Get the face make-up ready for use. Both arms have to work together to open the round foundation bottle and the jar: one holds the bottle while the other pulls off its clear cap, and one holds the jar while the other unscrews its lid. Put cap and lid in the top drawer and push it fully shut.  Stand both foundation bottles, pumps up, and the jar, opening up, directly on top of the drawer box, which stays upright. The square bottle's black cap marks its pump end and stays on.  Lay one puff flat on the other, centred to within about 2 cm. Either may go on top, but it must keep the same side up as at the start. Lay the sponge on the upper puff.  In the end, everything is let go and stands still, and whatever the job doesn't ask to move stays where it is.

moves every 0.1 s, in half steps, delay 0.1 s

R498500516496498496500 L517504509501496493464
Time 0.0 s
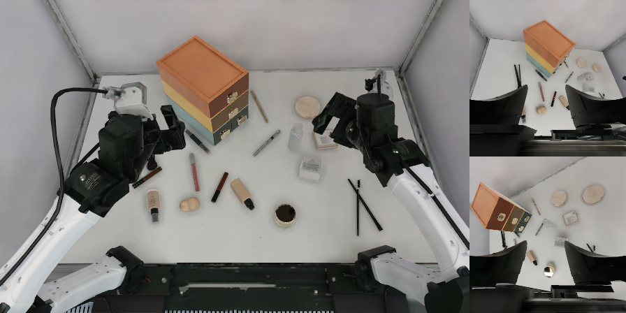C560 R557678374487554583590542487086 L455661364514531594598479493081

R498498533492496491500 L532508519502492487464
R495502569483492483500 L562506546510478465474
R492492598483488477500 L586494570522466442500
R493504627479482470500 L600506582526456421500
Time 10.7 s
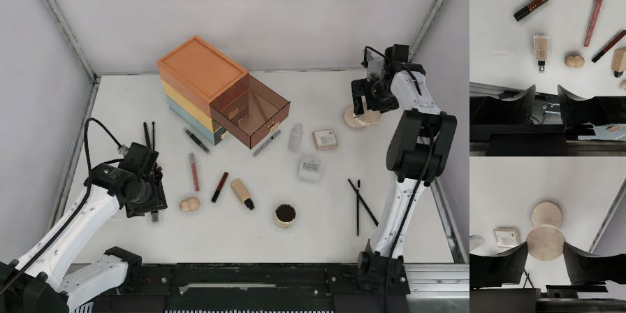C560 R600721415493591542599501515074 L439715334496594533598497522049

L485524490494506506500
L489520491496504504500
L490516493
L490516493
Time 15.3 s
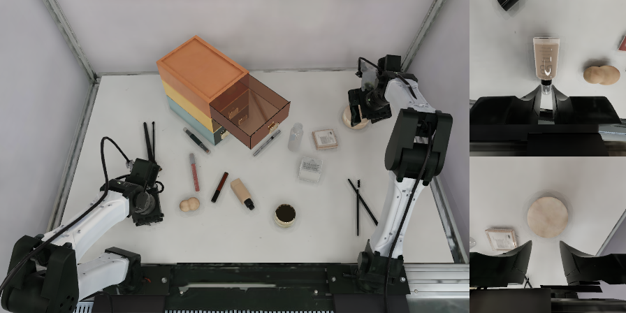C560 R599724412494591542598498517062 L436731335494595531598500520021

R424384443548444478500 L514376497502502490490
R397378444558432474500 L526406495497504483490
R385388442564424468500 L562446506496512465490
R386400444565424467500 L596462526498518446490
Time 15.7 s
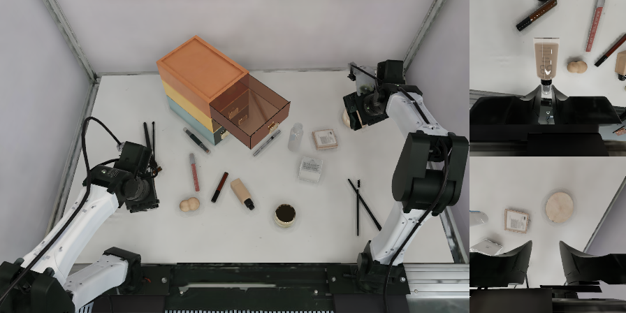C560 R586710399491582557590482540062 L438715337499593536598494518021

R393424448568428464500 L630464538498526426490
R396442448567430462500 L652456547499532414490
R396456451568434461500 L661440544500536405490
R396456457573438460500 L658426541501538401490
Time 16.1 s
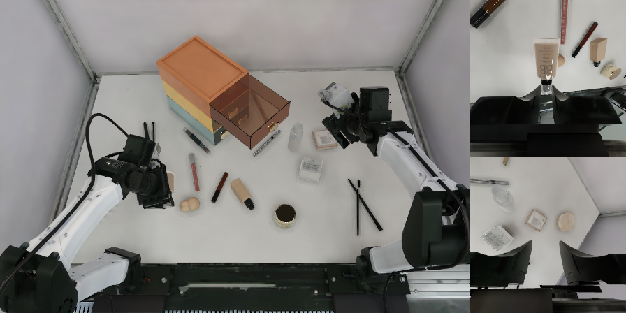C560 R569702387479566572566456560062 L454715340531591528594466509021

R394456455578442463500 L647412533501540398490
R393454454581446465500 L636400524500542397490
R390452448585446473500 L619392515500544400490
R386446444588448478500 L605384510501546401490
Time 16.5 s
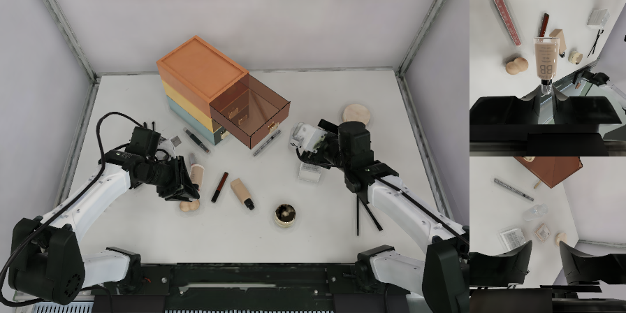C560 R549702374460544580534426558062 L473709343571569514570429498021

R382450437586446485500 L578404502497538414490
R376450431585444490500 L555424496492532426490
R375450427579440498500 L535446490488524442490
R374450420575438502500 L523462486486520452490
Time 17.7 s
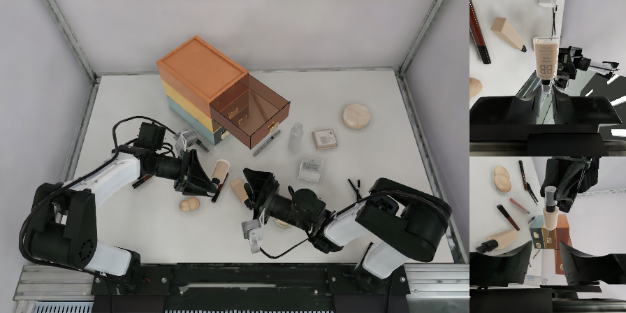C560 R499705350412509547498401516062 L482703342592540497540408498021

R492472491511494509500 L504484493499506490490
R494474491510494507500 L503490494499504493490
R494476491510494507500 L501494496
R496480490508494506500
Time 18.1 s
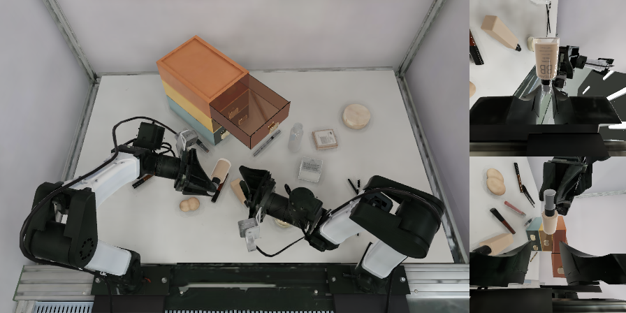C560 R499703350412507547499401514062 L482701341594535495535406498021

R496482490506496506500
R499490493504496504500
R500496494
hold
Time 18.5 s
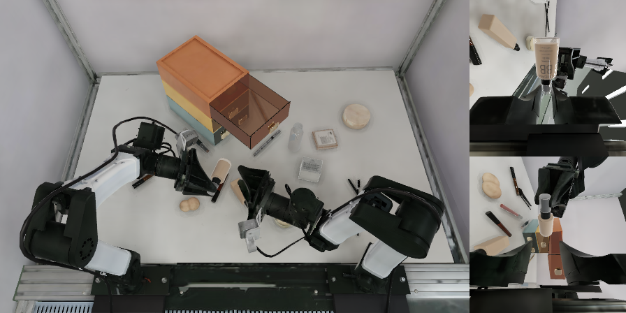C560 R498700349411503545502401511062 L482701341594535495535406498021

R503508500
R504510501
R504512501
R504510501
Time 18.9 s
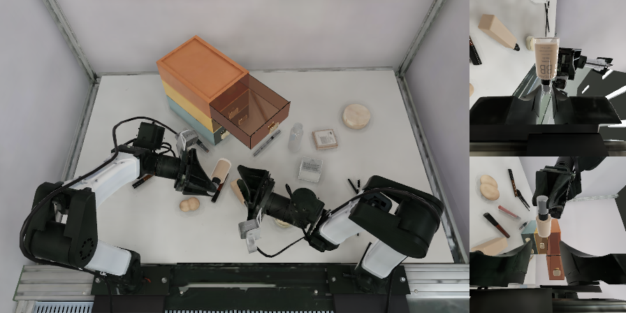C560 R497700349410502544503401510062 L482701341594535495535406498021

R504508501
R504508501
R503506503
R503504503
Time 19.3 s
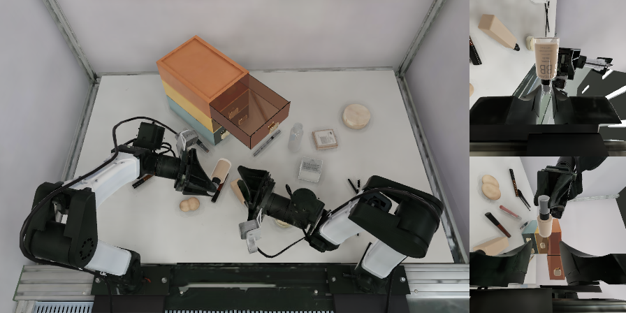C560 R498701348410503544502401511062 L482701341594535495535406498021

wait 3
R484502504
R467502510499502499500
R449502516
R433492523500504503500
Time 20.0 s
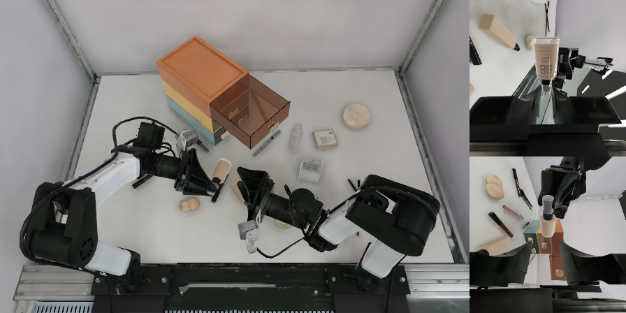C560 R495703349410505544500401512062 L482701341594535495535406498021

R438486522
R449488522500506503500
R464490518500506503500
R469490517
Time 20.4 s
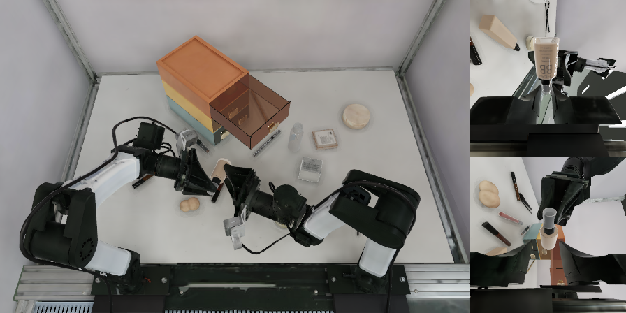C560 R488703352411505544501401512062 L482701341594535495535406498021

R477490511
R483490508
R487486504
R489486503
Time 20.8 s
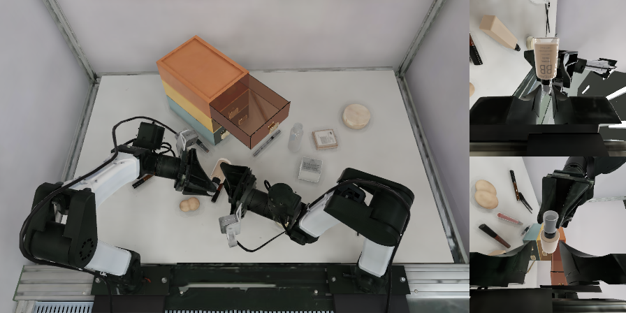C560 R486703353411505545500401512062 L482701341593535495535406498021

R489484503
R489484503
R489486503
R493490501
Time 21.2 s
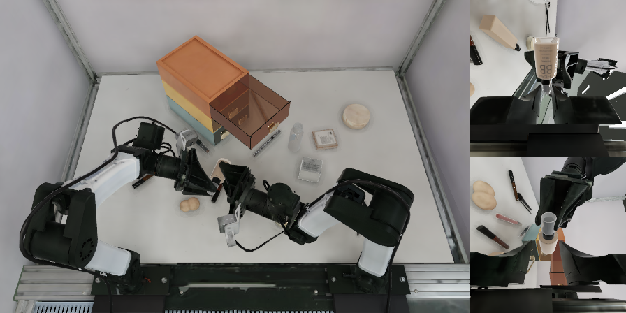C560 R485702353411504546501401511062 L482701341593535495535406498021

R499498501499500501460
R500502500499500499460
R500502500499500499472
R500500500500500500486
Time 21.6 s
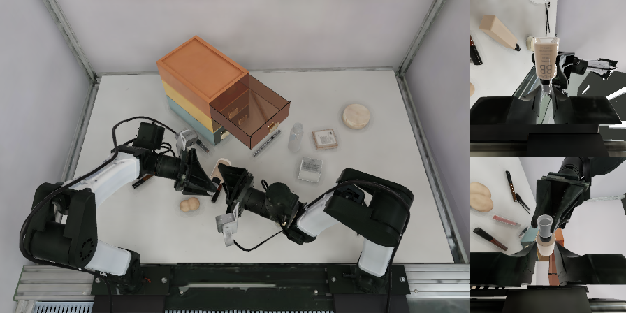C560 R485701353411504546502401511036 L482701341593535495535406498021

R500500500500500500486
R500500500500500500486
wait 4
R503500506 L496498490
R506500511 L492498480
R507502516 L486496466
R510502521 L483496455
R512504524 L485496459
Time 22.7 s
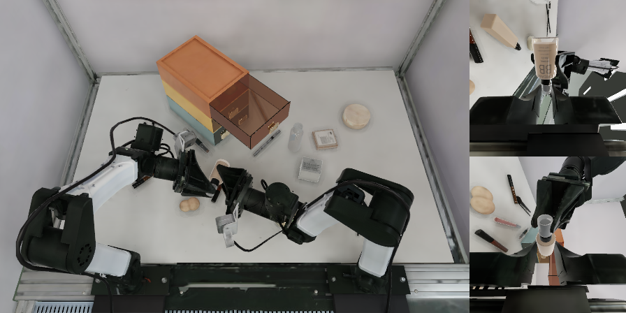C560 R483701352409503542501401511037 L481700339593536497536407496021

R519506534499508499490 L488496456497504497490
R528508546499514499490 L489496457496506496490
R531510551499516499490 L489498455496506496490
R535512556499520499490 L491498456496508496490
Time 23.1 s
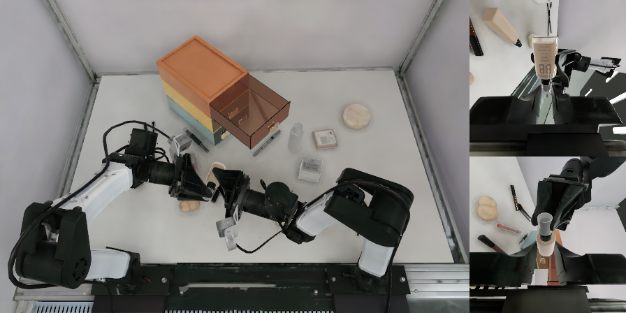C560 R481700349407503535501401510037 L479700337593537500537407496021

R539514563497524497490 L492498455494508494490
R543514567496526499490 L492498455494510494490
R535508553497520500490 L492496460494508494490
R517500528500510503490 L492498469496506496490
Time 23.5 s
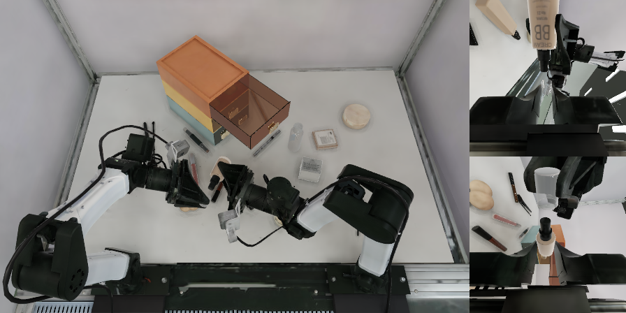C560 R486703357411506544500401512037 L478699332593537497537407496021

R508492514 L496502476496504496490
R506490511504502504490 L497502483496502496490
R504486510504502504490 L499502490496502496490
R504486510504502504490 L500500494
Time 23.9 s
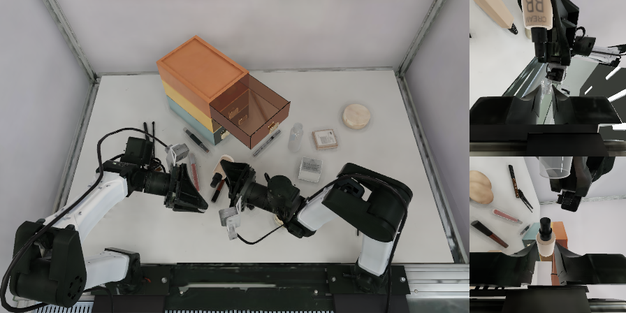C560 R486704357411507545499401513037 L477699329593537496536407496021

R503486509504502504490 L500500494
R503484509506502506490 L499502496
R503484509506502506490 L499502496
R501484507506502506490 L500502497
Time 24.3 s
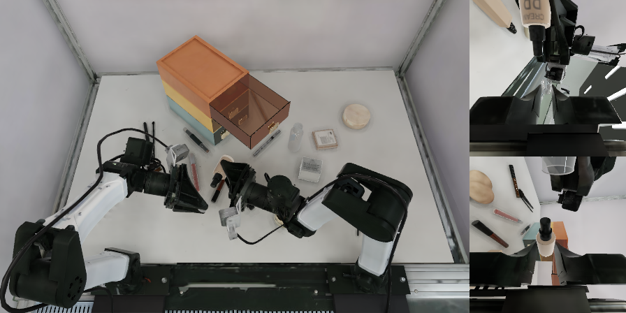C560 R487704358411507545499401513037 L477699329593535496535406496021

R503484506506502506490
R500484503504500504490 L500504500
R500490500
R500494500
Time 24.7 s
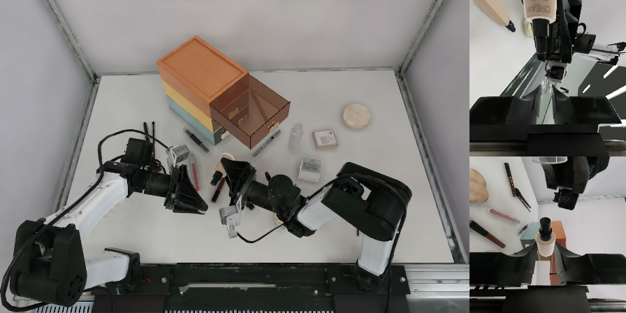C560 R487703359411504546501401512037 L477699328594535495535406497021

hold
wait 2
L497486511510502502490
L496472521518504504490
L493442541535510510490
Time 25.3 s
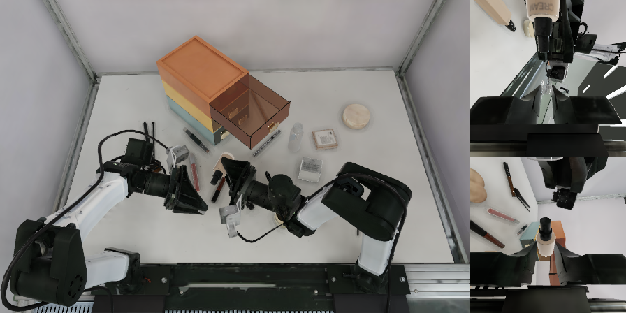C560 R487702359411504546501401512037 L477699328593535494535406497021

L492416561552514516490
L492406575559516532490
L491414576558514544490
L499434582545508560490
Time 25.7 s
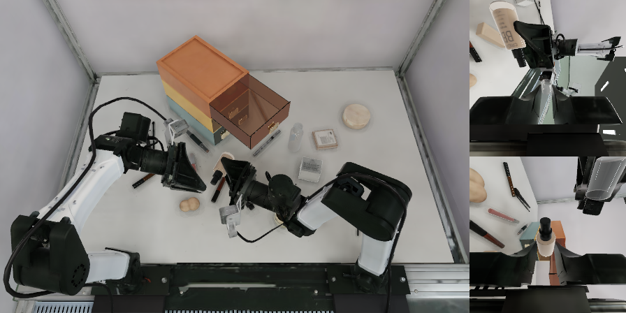C560 R487702359411504546501401511037 L477683341591541500539413469021

L508452585535502570490
L516468596530494574490
L517476606532488575490
L519478616542486571490
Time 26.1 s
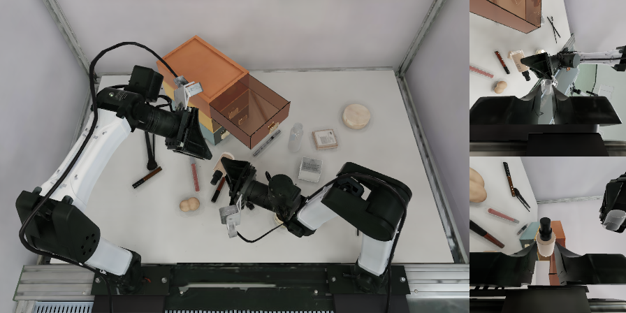C560 R487702359411504546501401511037 L482673356577564506559434453021

L517474623550488566490
L516474627559494560490
L513472633566500556490
L510482630567506554490
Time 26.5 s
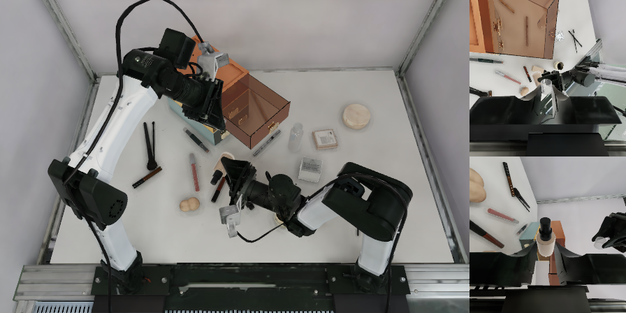C560 R487702359411504546501401511037 L490668377557578526572468438021

L507488625567508554490
L506508595550506543490
L508522571535502530490
L505542551524500519490
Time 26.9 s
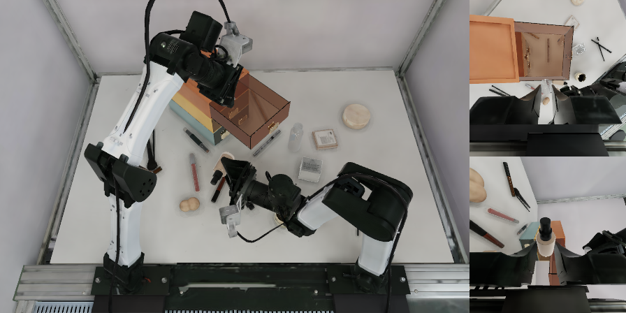C560 R487702359411504546501401511037 L493671389546581537571491430021

L512550552520498512490
L512550541517496509490
L511520534520496503490
L514508534520494503490
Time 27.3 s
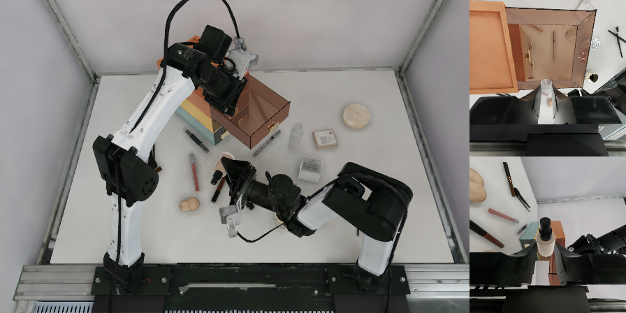C560 R487702359411504546501401511037 L494685392541585533571493429021

L517500534518496504490
L522504537515496507490
L525522540510496510490
L528538543506496514490
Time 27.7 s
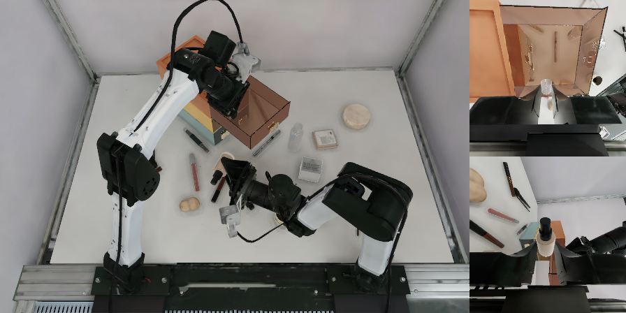C560 R487702359411504546501401511037 L496689395540585534570495429021

L522544537503496517490
L517530528504496516490
L510518521504496513490
L504502516507496510490
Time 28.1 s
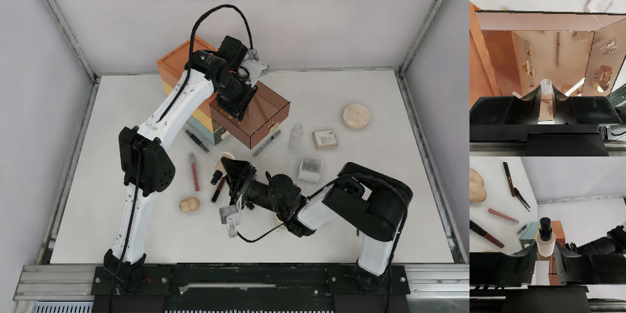C560 R487702359411504546501401511037 L499699399536589529570495429021

L504494516508496509490
L501492513508496509490
L501492510508496509490
L499492507508496509490
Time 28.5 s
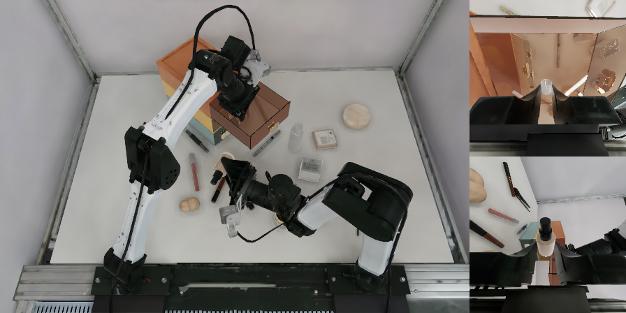C560 R487702359411504546501401511037 L500699400536589529570495429021

L499492507510496507490
L499492507508496509520
L499492507508496509520
L499492507510496507517
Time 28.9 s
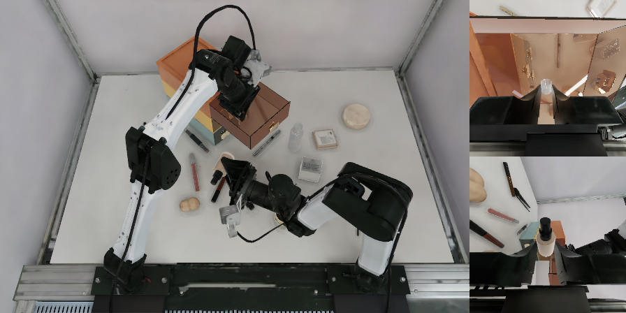C560 R487702359411504546501401511037 L500699400533589530571498429039

L497494506507496504500
L497494506504496501500
L497492506
L501492504
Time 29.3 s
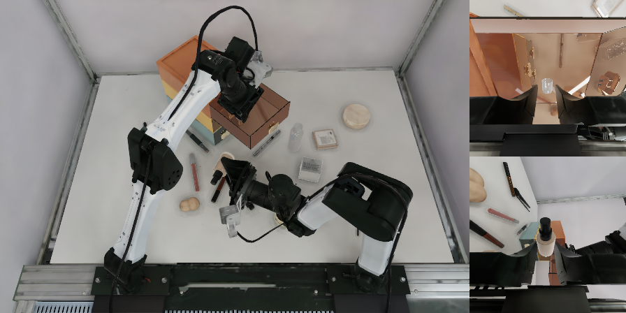C560 R487702359411504546501401511037 L499699400531590532571501430039

L503492503
L503492503
L500470500507500493500
L496450496513502487500
L489416489519502482500
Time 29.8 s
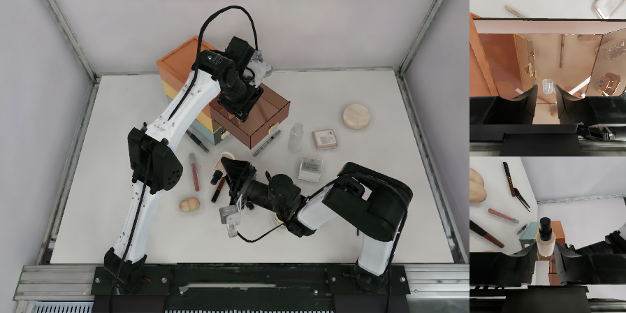C560 R487702359411504546501401511037 L499699400531589533572501430039

L485384484526504475500
L486366480529506472500
L482374476524506473500
R500480500491504506490 L473390467516506482500
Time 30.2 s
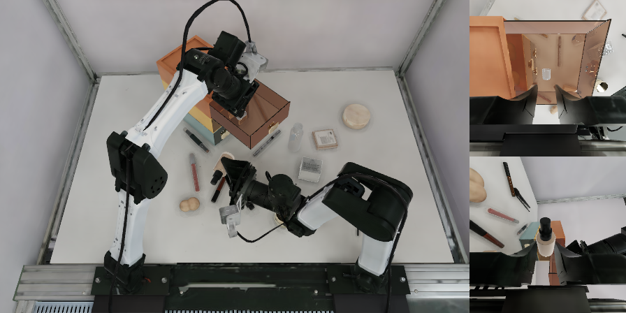C560 R487702359411504546501401511037 L497683396539582542571502430039

R499460499483508511490 L468406459506506489500
R501420499466514525490 L468426456497504494500
R504388499452520536490 L467432454492504497500
R508370503436524546490 L459422461492498486500
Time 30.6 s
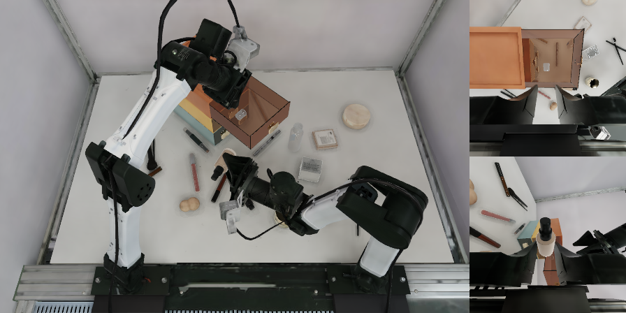C560 R488688358414498551515403521037 L493667391544577546571501430039

R518372510423528550490 L454422467490494476500
R527406533416530543490 L438448485485486464500
R528442551412528536490 L425454495483480455500
R526486584413528526490 L408458486482474450500
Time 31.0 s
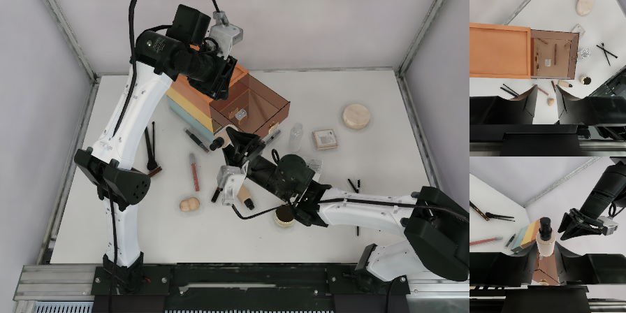C560 R490664361420490560541419541037 L484662390548575546576490436039

R526512612416528520490 L403460481482472450500
R527520645416530526490 L421468477483478457500
R517524663415530533490 L442478475485482464500
R503532671416526546490 L478488483490494473500
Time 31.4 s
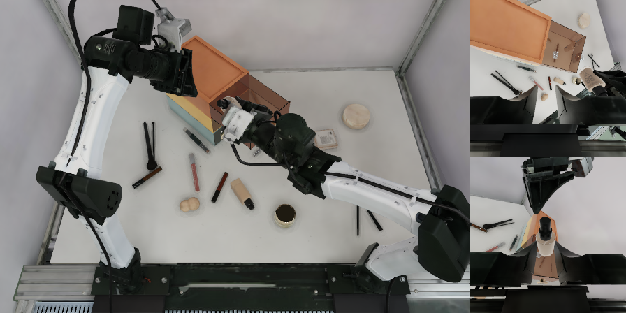C560 R497657386435502576564447556037 L466658388553569549583469454039

R493532670420524556490 L500494486493500482500
R473540664432520559490 L510492493499504487500
R459546661441516560490 L511490497500506489500
R448554638454510548490 L510490496500506492500
